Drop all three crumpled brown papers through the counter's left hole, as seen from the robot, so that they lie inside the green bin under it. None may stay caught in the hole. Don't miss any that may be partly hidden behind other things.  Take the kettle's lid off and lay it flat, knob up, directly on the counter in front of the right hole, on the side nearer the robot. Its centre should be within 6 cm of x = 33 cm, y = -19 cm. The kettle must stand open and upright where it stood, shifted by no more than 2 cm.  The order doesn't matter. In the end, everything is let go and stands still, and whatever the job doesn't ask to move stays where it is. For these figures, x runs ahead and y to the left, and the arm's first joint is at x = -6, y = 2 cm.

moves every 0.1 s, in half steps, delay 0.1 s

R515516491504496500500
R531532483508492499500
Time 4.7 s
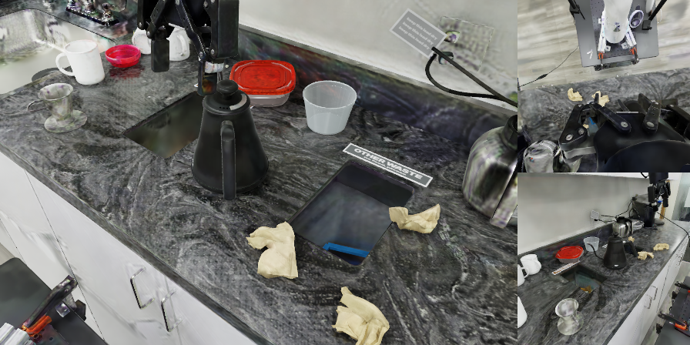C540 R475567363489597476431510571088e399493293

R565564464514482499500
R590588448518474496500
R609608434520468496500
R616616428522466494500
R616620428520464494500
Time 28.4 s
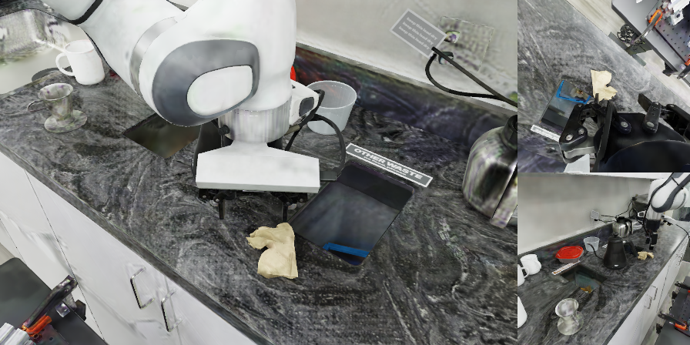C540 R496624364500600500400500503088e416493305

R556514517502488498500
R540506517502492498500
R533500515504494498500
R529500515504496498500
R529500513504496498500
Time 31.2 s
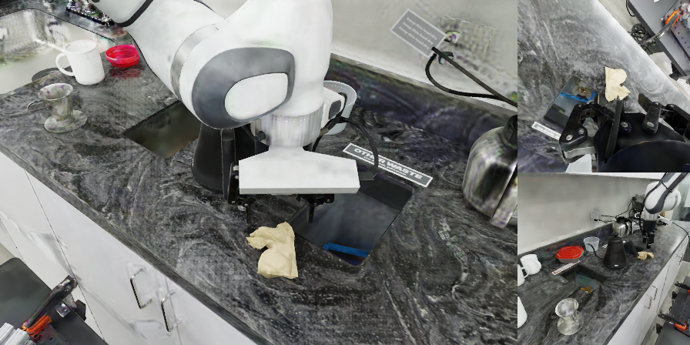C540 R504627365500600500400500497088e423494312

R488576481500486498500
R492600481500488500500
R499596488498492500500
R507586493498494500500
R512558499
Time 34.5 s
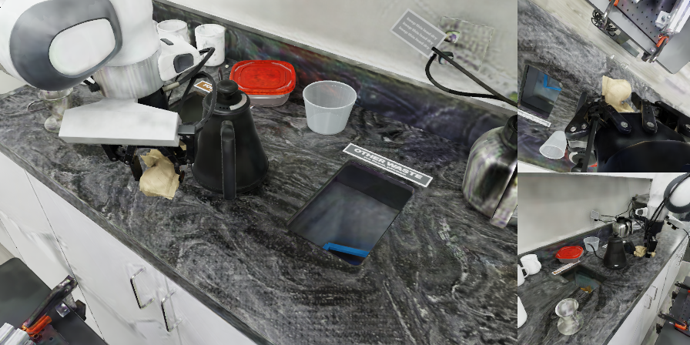C540 R457615381505600507401504510063e395495290

R437520656502526500490
R455532669502526502490
R465540676502526504490
R481548678500524502490
R496554679500524502490
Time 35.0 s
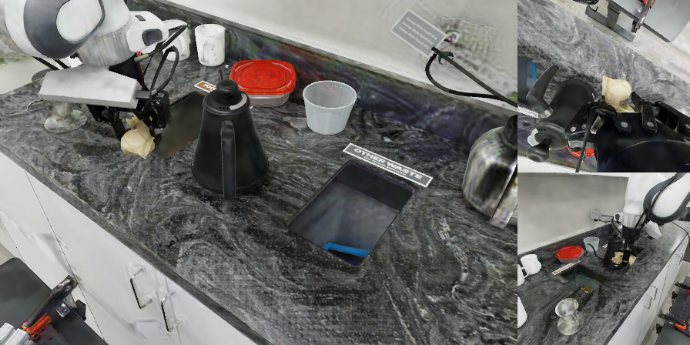C540 R444618409507599510403504522063e404493308

R508558680500524500490
R518562679500524500490
R522562659500522500490
R520562641502520500490
R517556603500516498490
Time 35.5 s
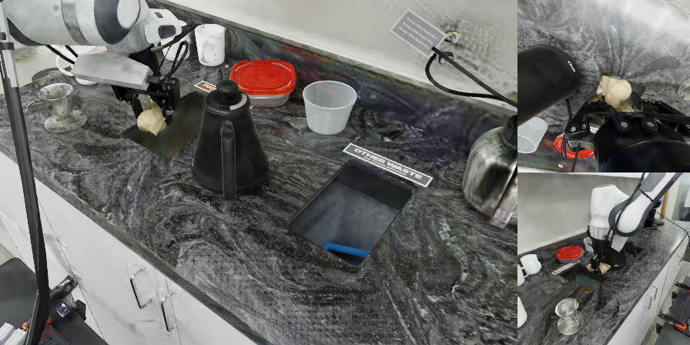C540 R444628439506599510406503533063e421499335

R514550573500512496490
R514528541499508494525
R512510523501506494525
R511494509501506494525
R510488503501504492518
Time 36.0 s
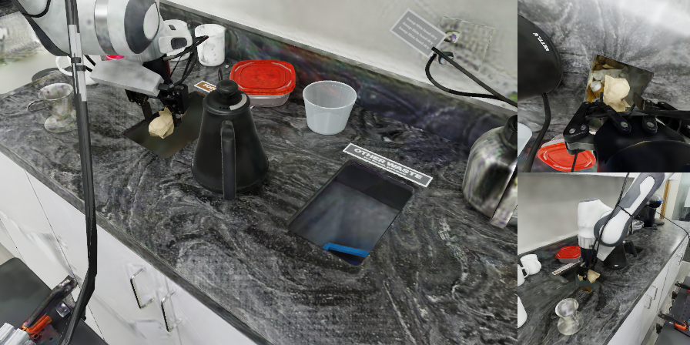C540 R445638451504599509407500537075e428507347

R510486499501504492509
R510488499499504492500
R508488497499504494500
R506488495
R503490494
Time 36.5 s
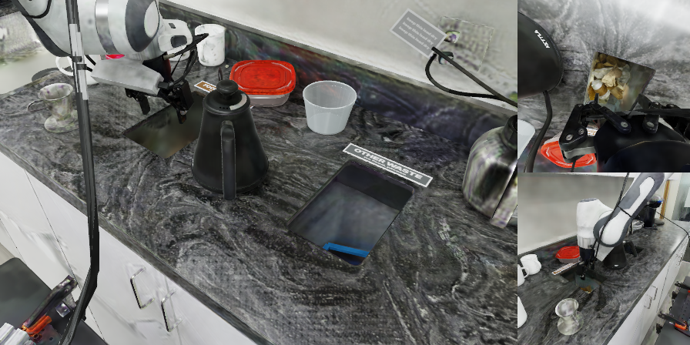C540 R446637452506599510408502538088e428508348

R501492492
R499496492
R499500490
R499502490
R499502490
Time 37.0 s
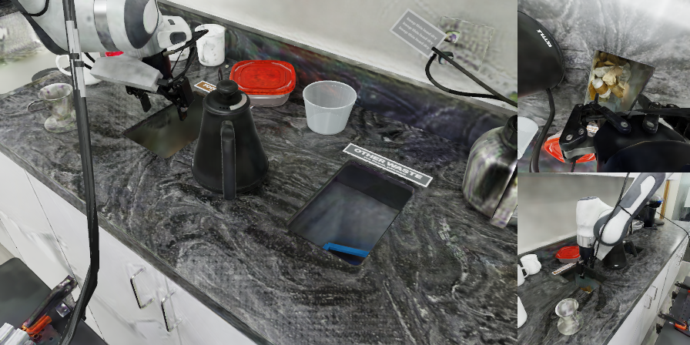C540 R446636452507599510408503539088e427507347

R499502492
R499500494
hold
hold
R503482490502500500483
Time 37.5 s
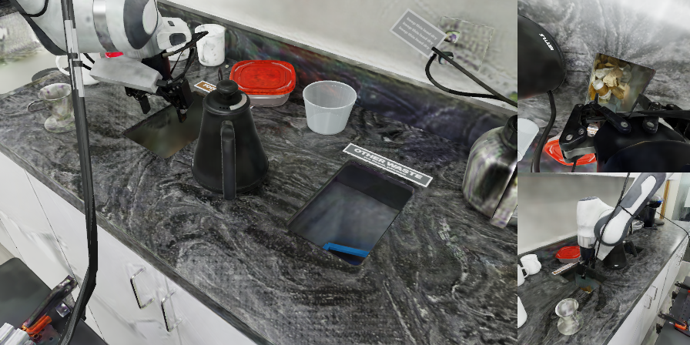C540 R446636451507599509408503539088e427507346

R504464478502500500483
R510428455502502500485
R514398433504502500500
R517370414506502499500
R518356402508500497500
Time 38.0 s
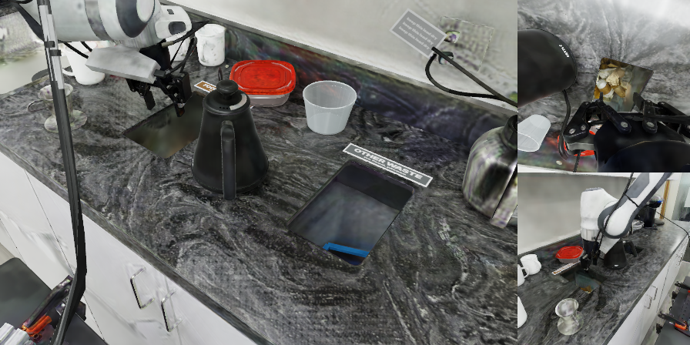C540 R449627446509599510409504541070e423502339

R519352394510500497500
R520356390512498495500
R531368393515498493500
R541378396517498492500
R550404409519498492500
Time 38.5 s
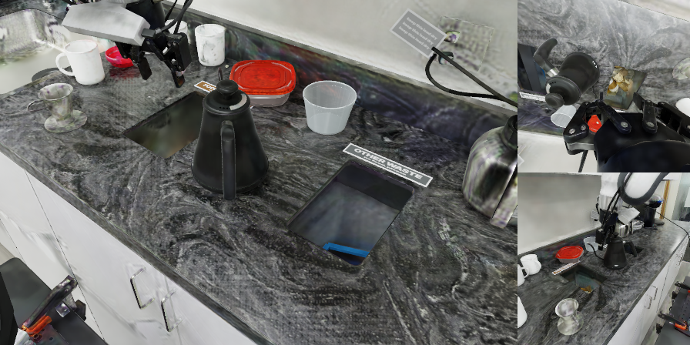C540 R455600428513598516410505544070e409493314

R556424425519498492500
R567448440520498494500
R576462455522496494500
R594480470526496494500
R607492479528496494500
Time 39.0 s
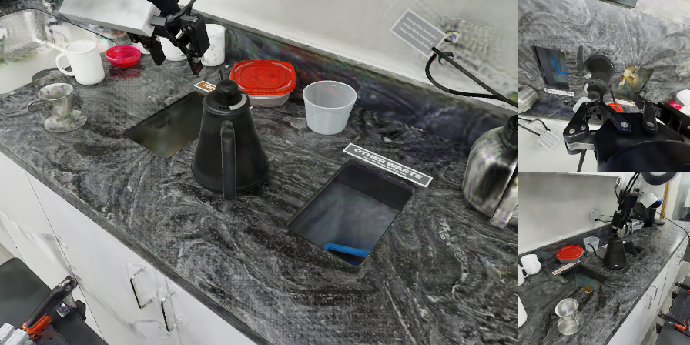C540 R467586414517595526411503546070e399493297

R595500490524496494500
R582504497520496494500
R553502507516494495500
R533502515510494495500
R520500520508494495500
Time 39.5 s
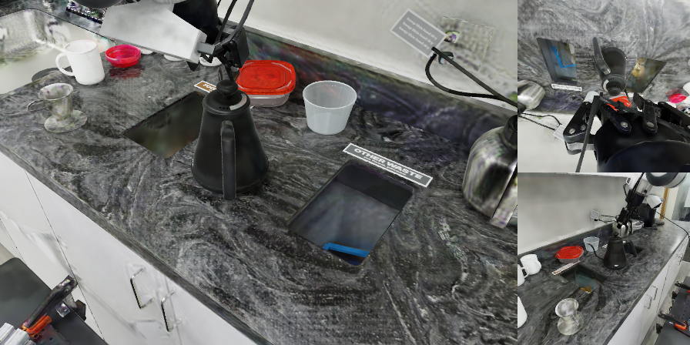C540 R480586409519591536412500547070e401493295

R514500523506496495500
R514500521506496495500
R512500521506496495500
R510502517504496498500
R507502513
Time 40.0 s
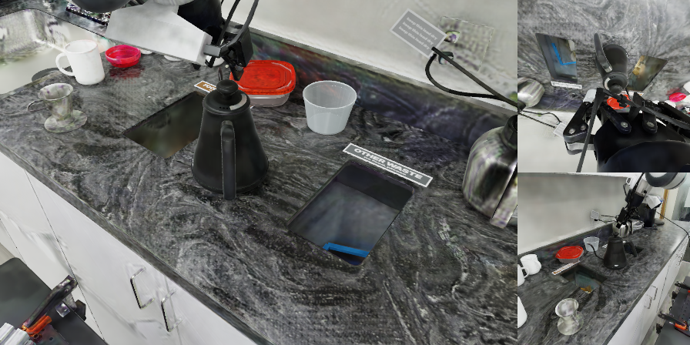C540 R482586410520590538411500546070e402493295

R505500510
R503496508
R503494506
R500494504
hold
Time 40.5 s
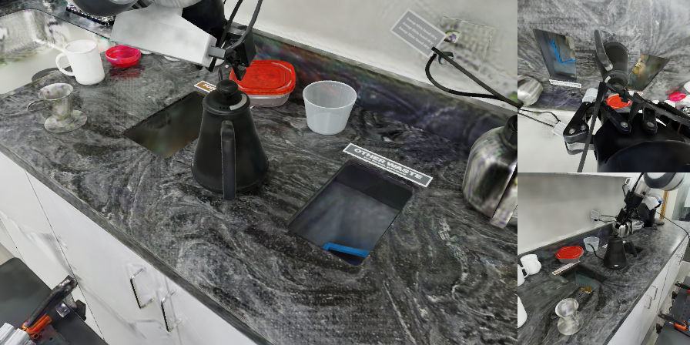C540 R482586411520590539411500545070e403493297

hold
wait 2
R501528510
R502554522
R507568530
R511572531
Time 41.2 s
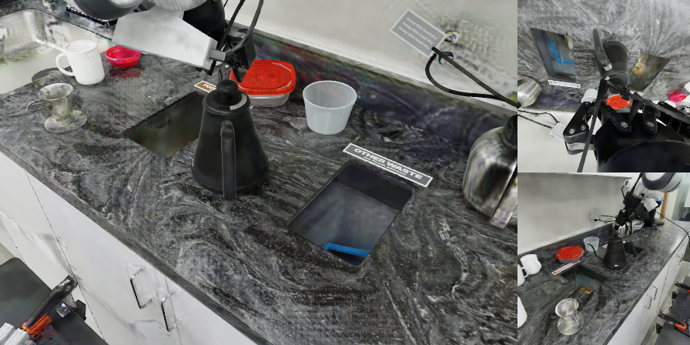C540 R482589413519590539411500545070e404492299

R510552523
R507530513
R505508510
R503498506
R502494504504500498460
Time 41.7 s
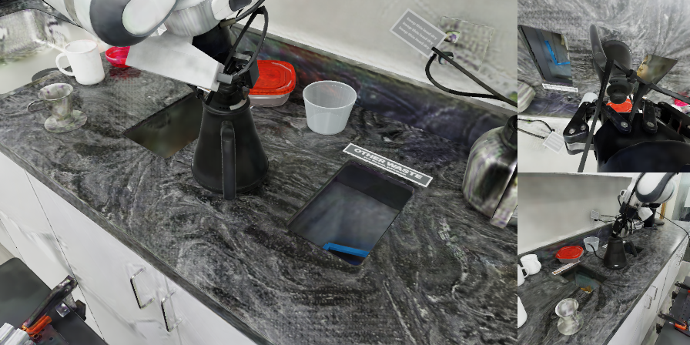C540 R484598416519591538411500545070e409492306

R500496502502500498460
R500498500502500498460
R500500498500500498460
R500500498500500498460
R498502496500500500461
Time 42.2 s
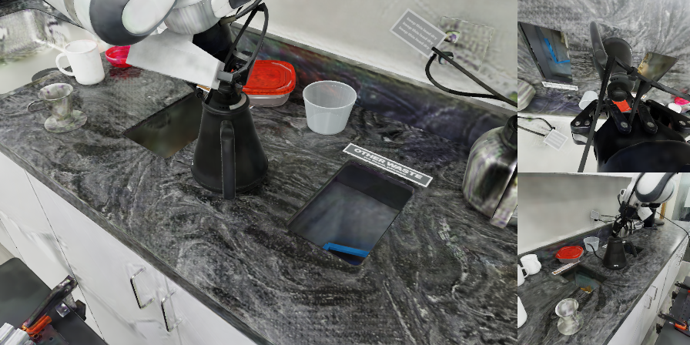C540 R484597417520590539411500545038e409492306

R498502496500500500461
R498502496500500500461
R498502496
R498502496
R498502496
R498502496
R498502496
R498502496
R498502496
R498502496
R498502496
R500502496
R500502496
R500496496
R500490496
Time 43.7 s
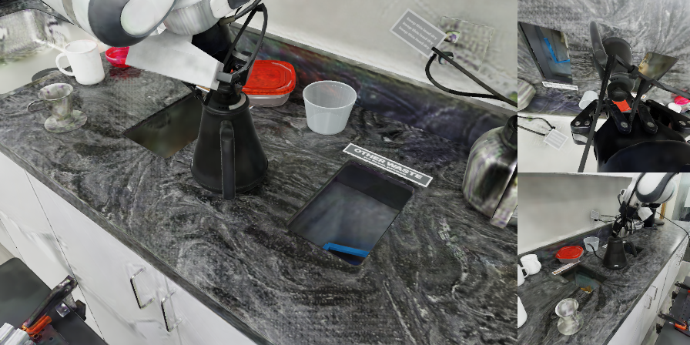C540 R484597416520590539411500545038e409492305

R500482498
R500476498
R500468500
R502458500
R502434502
R506412503
R507402491500502498490
R508400479
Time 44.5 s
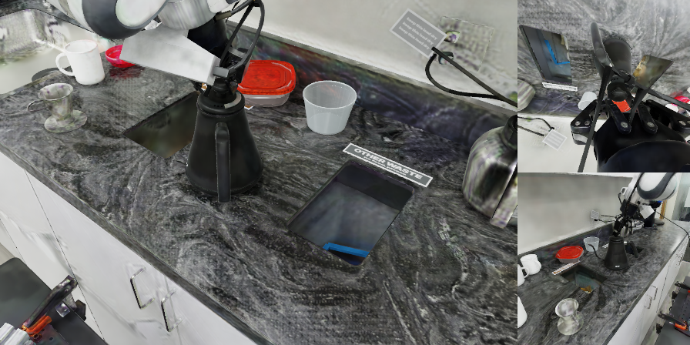C540 R482594415518591538410500544038e407492302

R501428438492506503490
R493452402484506505490
R495476376479506508490
R498490360475508508490
R512504358473506510490
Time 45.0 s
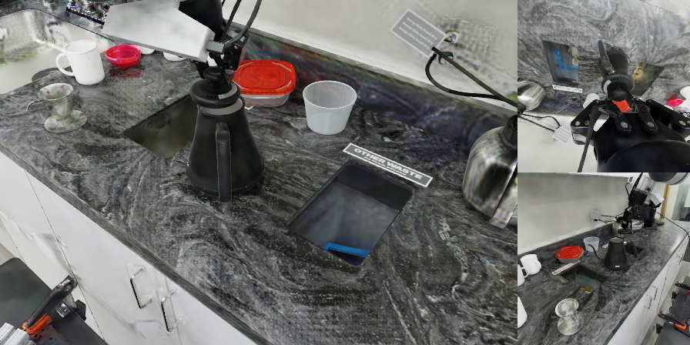C540 R481585402515593532410500544038e400493292

R526514361473504510490
R546534365475502510490
R563550366477500510490
R577570373484500505490
R588582380492500503490
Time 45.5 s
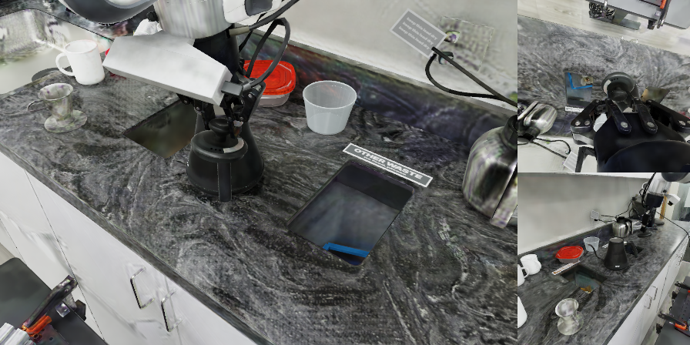C540 R486593376508598517411500546038e396495287

R595594391506500495490
R602604401515500489490
R597608413525500482490
R590608426530500479490
R576602445528500481490
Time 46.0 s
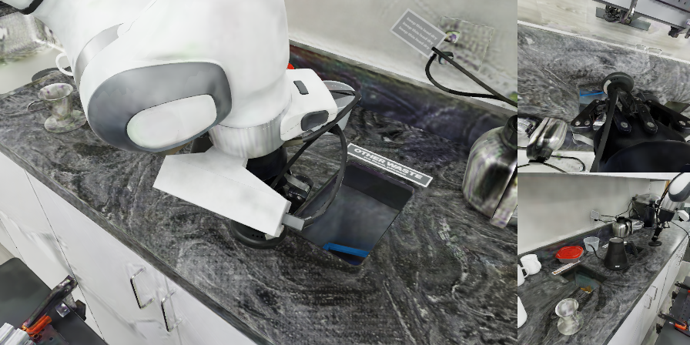C540 R500613356511596525411498545038e404494288

R565598460525500482490
R554586475515500485490
R549576484505500488490
R545554490499500488490
R550530496497502488490
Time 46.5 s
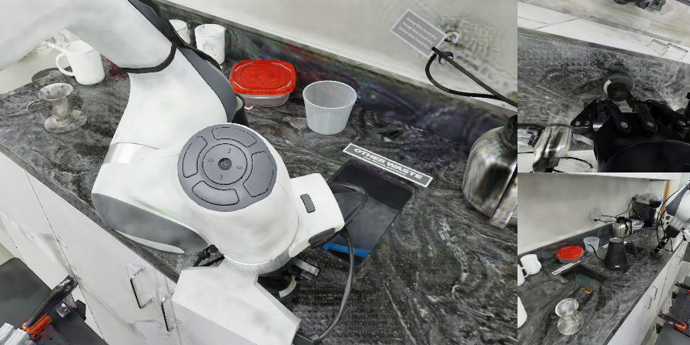C540 R503634349515590540411495544038e422494290

R554504497497502488490
R550492496497502490490
R541492490495502492537e503496534
R537492489495502494537e499496532
R537490489495502494537
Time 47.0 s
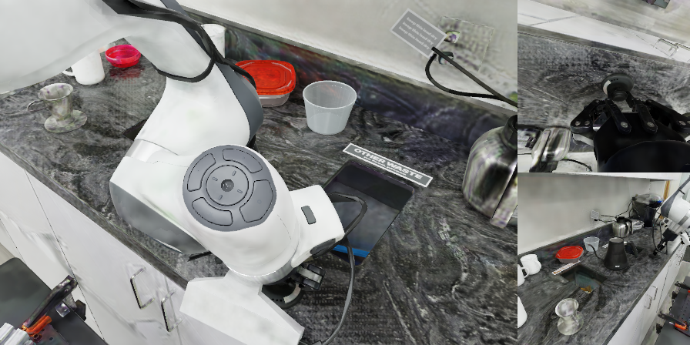C540 R505637350517590541410497544042e428495294

R538488493495502494529
R534486499499502494519
R524488502502502496510
R514492505
R504496504
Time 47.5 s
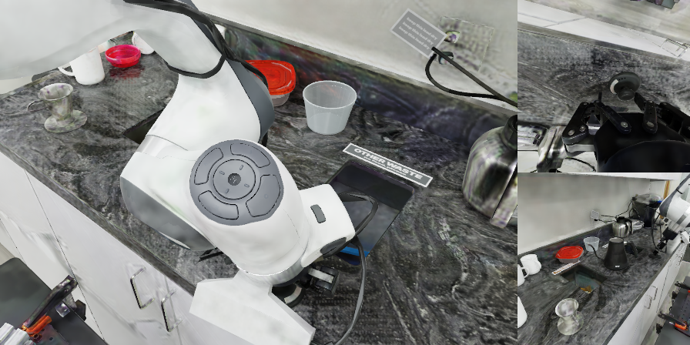C540 R510636348520590538411501545075e428495297

R498498504
R496500502
R496500502
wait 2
R493480495500500500513
R491462485500500500513
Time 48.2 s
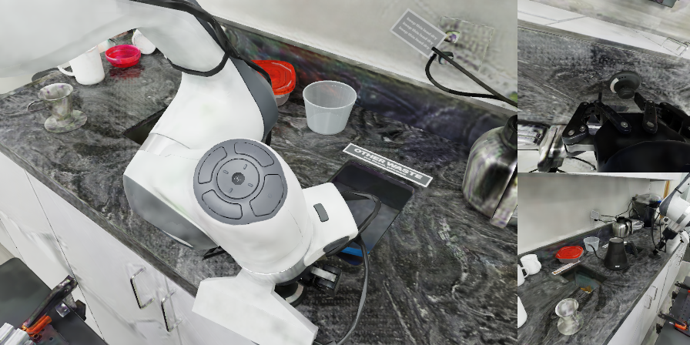C540 R510636348520590539411501545076e427495297

R484432473496500502510
R475410466496502504500
R475404472491504507500e375496443
R478404478485506509500e382498462
R486418499490506505500
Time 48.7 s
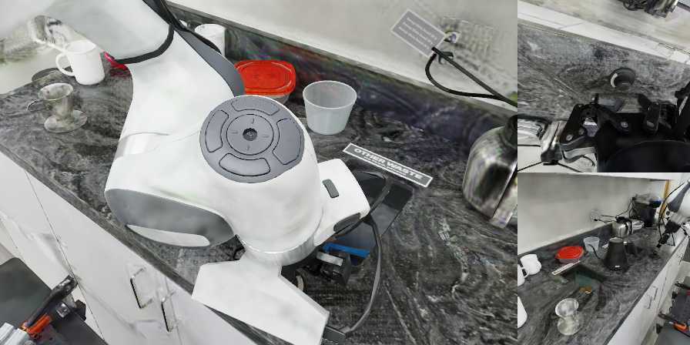C540 R510625345517592535409500542088e417494291

R496434518498506500500
R500458526508506497500
R502474524512504495500
R497488516510504497500
R497494512506504497500
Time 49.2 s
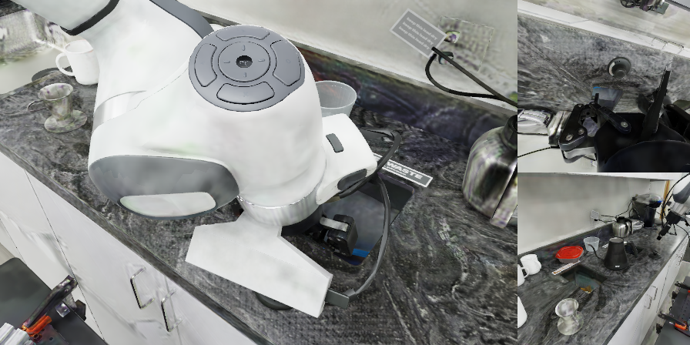C540 R510614348518591537410500544088e407494287

R499498506
R498502504
R498502504
R498502502
R496504502
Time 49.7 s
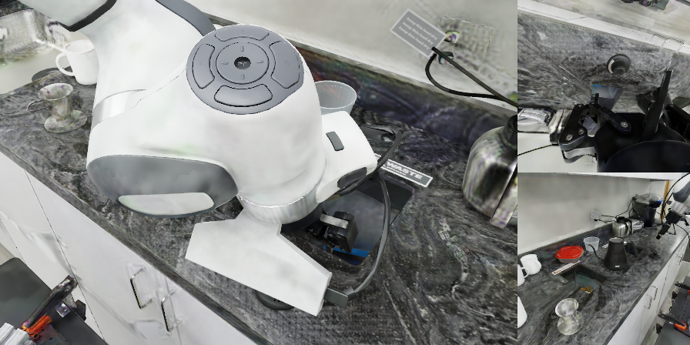C540 R510613348519590539410500544088e407494286

R494504501
R494504501
R496500500
hold
hold
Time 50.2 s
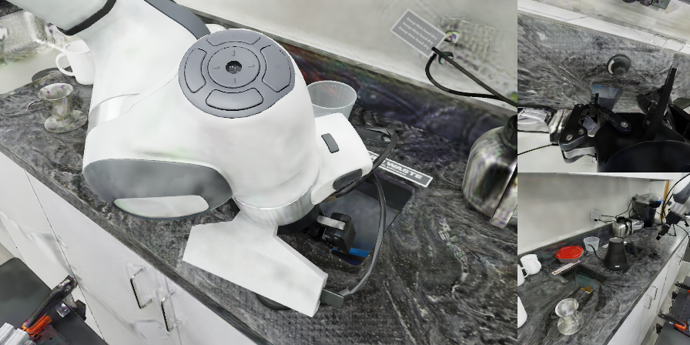C540 R510614348520590538411501545088e407494286

hold
hold
hold
hold
hold
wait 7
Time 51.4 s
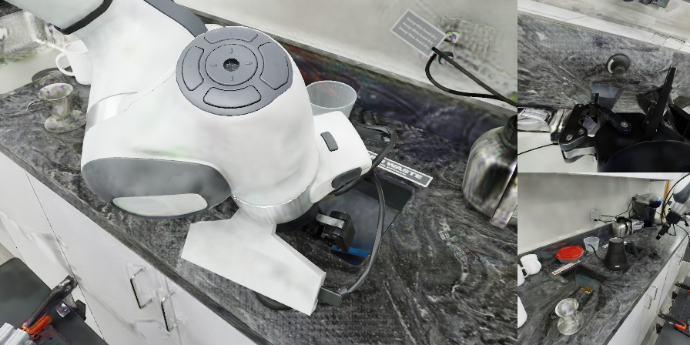C540 R510613349520590539411500545088e406494285

hold
hold
hold
hold
hold
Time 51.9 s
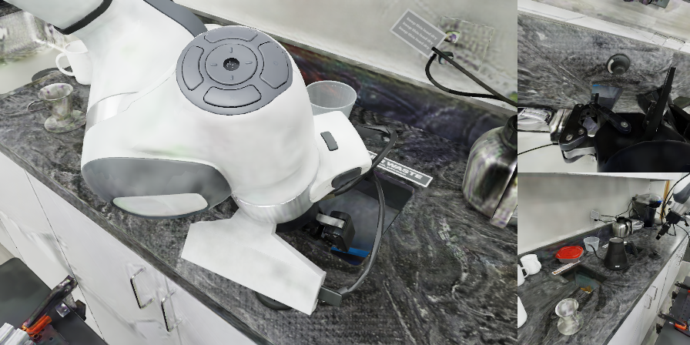C540 R510613349520590538411500545088e406494285

done
